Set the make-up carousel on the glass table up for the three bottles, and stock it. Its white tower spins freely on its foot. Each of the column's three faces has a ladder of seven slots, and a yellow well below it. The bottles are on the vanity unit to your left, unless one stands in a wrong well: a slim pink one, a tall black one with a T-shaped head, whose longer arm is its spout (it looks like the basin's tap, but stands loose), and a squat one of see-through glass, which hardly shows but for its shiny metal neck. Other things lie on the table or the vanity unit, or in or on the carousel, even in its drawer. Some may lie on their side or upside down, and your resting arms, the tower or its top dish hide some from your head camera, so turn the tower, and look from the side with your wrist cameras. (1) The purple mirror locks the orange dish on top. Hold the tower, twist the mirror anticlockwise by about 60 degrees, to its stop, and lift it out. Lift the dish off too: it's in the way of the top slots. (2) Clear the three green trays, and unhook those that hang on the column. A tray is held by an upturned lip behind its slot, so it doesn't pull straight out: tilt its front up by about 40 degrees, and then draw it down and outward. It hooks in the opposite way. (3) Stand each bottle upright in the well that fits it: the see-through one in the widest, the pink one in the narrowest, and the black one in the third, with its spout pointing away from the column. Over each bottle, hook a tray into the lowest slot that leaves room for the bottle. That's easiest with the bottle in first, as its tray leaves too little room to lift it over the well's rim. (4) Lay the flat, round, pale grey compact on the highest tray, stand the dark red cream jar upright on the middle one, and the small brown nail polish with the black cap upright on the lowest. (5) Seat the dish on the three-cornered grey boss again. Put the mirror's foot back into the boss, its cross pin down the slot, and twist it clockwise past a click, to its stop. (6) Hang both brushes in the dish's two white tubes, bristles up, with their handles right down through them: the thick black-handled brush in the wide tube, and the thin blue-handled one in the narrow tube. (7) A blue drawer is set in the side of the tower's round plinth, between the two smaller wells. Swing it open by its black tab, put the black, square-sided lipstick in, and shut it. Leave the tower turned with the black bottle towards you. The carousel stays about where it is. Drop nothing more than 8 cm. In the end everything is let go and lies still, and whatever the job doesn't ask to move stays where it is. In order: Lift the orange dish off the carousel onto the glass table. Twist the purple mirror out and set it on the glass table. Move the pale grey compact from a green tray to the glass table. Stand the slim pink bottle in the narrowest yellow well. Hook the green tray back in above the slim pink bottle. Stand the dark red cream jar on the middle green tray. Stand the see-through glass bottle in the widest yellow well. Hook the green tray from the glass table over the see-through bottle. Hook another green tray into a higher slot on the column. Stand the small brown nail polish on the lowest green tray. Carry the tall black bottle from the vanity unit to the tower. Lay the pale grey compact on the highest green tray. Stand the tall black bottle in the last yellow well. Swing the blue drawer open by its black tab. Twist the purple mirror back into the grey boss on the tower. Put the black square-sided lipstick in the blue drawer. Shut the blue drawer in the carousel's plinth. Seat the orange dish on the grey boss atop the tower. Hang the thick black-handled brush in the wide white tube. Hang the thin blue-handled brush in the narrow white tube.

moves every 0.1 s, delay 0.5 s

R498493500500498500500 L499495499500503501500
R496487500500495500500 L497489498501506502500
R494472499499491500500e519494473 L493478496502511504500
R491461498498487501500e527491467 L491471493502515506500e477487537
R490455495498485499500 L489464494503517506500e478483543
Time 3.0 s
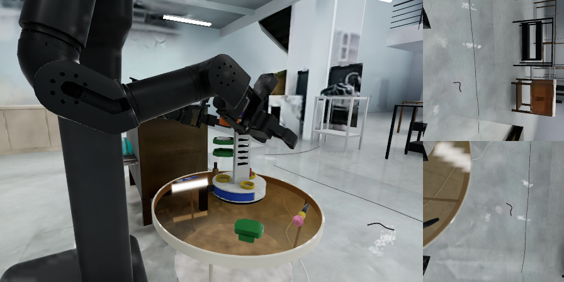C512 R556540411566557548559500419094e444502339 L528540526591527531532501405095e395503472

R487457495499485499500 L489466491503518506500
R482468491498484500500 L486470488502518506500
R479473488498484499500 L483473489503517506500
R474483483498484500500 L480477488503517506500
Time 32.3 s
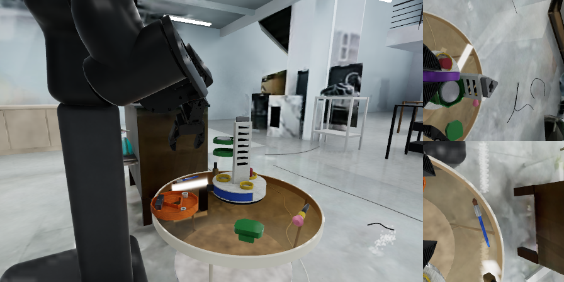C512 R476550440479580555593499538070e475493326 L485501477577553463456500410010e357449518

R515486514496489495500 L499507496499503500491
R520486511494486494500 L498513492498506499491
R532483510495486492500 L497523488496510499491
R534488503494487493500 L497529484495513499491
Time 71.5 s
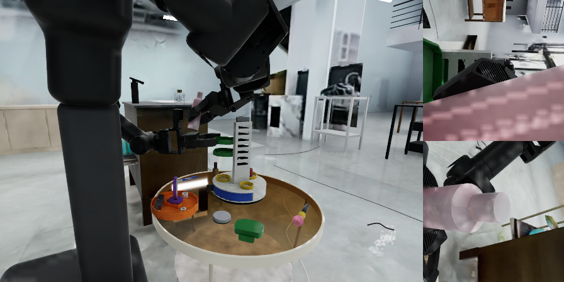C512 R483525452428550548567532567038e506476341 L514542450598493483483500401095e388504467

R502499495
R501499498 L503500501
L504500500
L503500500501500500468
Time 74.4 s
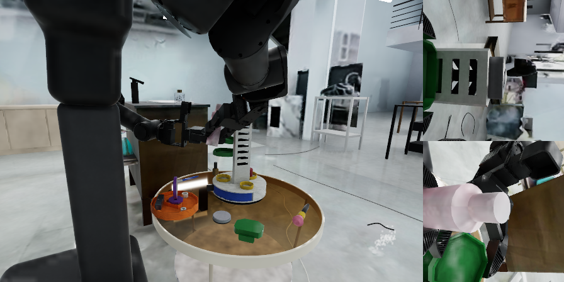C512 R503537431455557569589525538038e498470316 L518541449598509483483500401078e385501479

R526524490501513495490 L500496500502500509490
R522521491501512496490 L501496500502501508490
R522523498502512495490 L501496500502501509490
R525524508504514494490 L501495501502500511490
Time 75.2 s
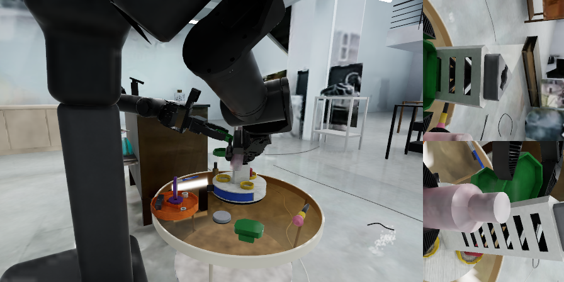C512 R523554423489558581599512505038e490475312 L518539449592535484483500401078e382497486

R509520517503507497490 L502495501502500509490
R506520511502504497490 L502496501502500511490
R504515505501503499490 L503496501502501507490
R501509503 L503496501502500505490
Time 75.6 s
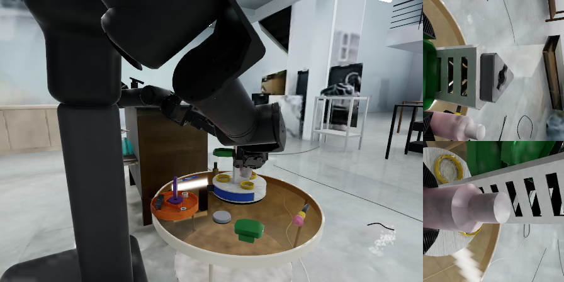C512 R531561429506553585599504490038e486482317 L518539449587547485483500401078e386497488

R501506501 L501498501502500508490
R501504501 L502496500501500507490
R500502502 L502496501501500505490
R500500502 L501498501501500504490
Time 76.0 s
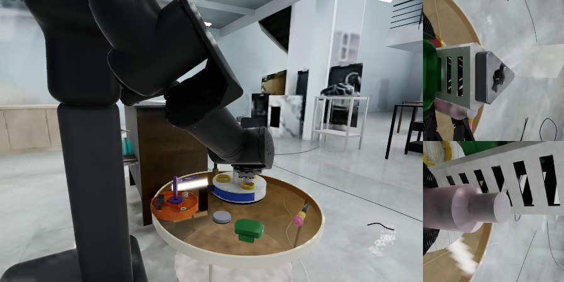C512 R534568435516548586598501482038e483489326 L518538449579559486483500401078e393498488

R499500502 L501498502
L501498502
hold
L499501501
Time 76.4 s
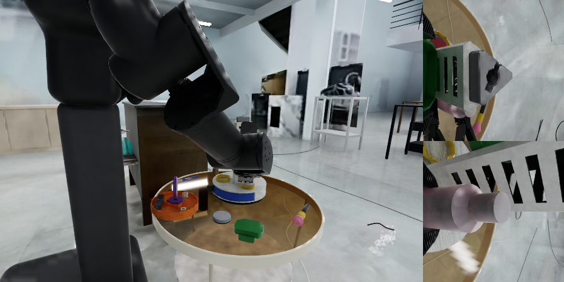C512 R534571435517548586598501480038e482490328 L518538449573567487483500401078e399499486

L497502501
L494505501
L492507502
L493506502
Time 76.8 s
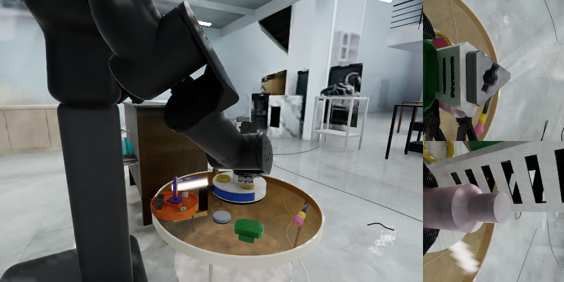C512 R534571435517548586598501480038e482490328 L519537449572569488483500402078e401499485

L493503501
L493502501
L492502502
L493501502
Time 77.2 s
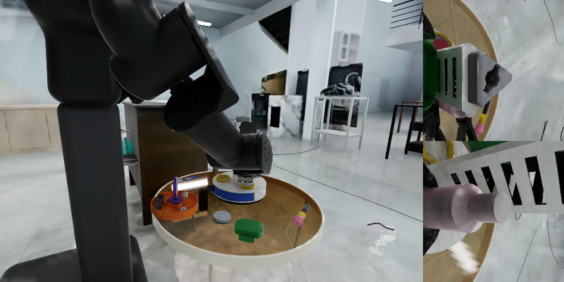C512 R534571435517548586598501481038e482490328 L518538449572569488483500401078e400499486

L494500502
L496500501
L498500501
hold
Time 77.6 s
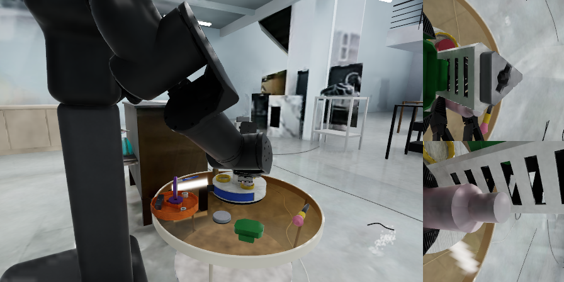C512 R534571435517548586598501481038e482490328 L515539449572569488483501401078e397499486

hold
hold
hold
hold
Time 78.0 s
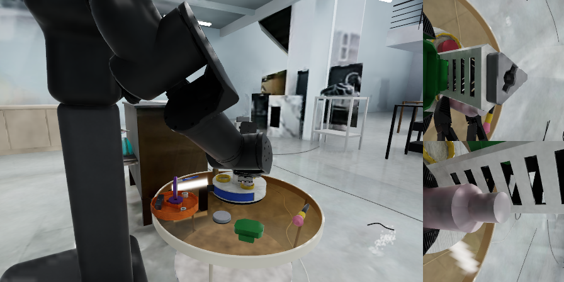C512 R534571435517548586598501481038e482490328 L514539450572569488483501402078e396498487

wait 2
L495500497500502501490
L490500493500504501490
L480498486500509500490
L472498479500513500490
L481499486500509500490
L482498486500508500490
L478497484500510500490
L477498483500510500490
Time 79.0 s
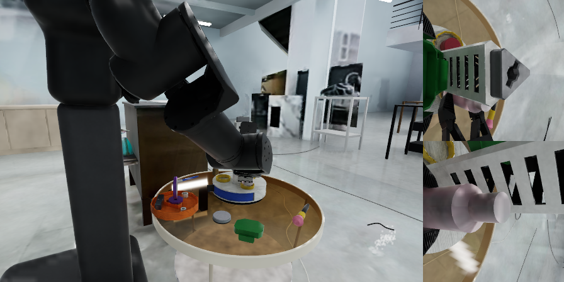C512 R534571435517548586598501481038e482490328 L511538448571569485479500402078e394497489

L488499490500506499490
L490499491500505500490
L488499491500505500490
L489499492500505500490
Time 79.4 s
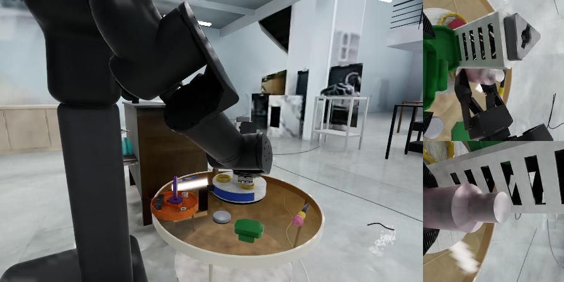C512 R534571435517548586598501481038e482490328 L502538442568569475465500406078e390494494

L491499494500504500490
L493499494500503500490
L494498495500503499490
L494499495500503499490
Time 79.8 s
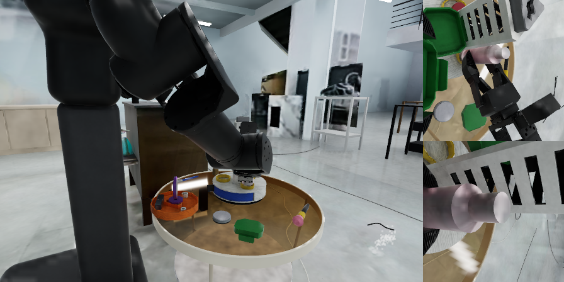C512 R534571435517548586598501481038e482490328 L496537437565569469457500410078e387491498

L494499495500503500490
L495499494500503500490
L497499497
hold
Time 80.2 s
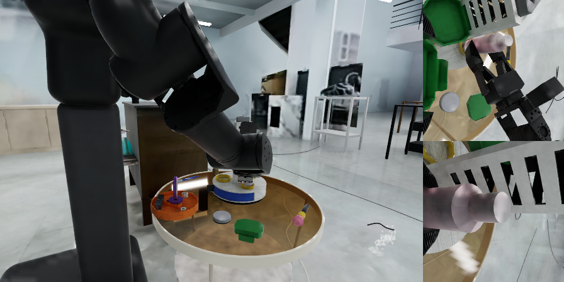C512 R534571435517548586598501481038e482490328 L492537435563569465452500412078e386490500

hold
hold
R500500501
R500500502
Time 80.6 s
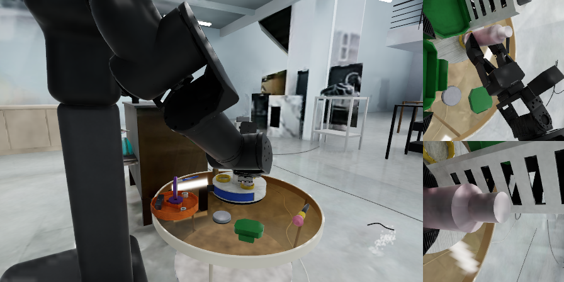C512 R534571435517548586598501481038e482490328 L490537433562569463449500414078e385489501

R500501502
R500503502501500500490
R500504501
R499505500
R500504499
R499505500
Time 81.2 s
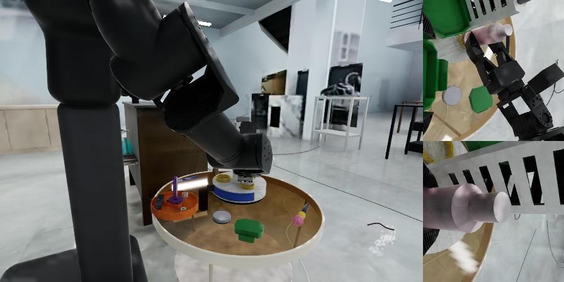C512 R534570436517548586598501481038e482491329 L490537433562569463448500414078e385489502

R500506500
R499508500
R500506499
R499505499
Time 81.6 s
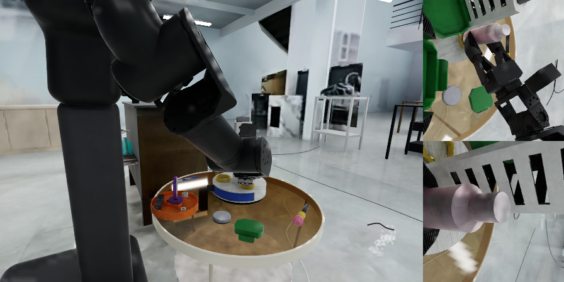C512 R534572436517547587598501480038e482491330 L490537433562569463448500414078e385489502

R500503500
R500502500
R499502500
R499502499
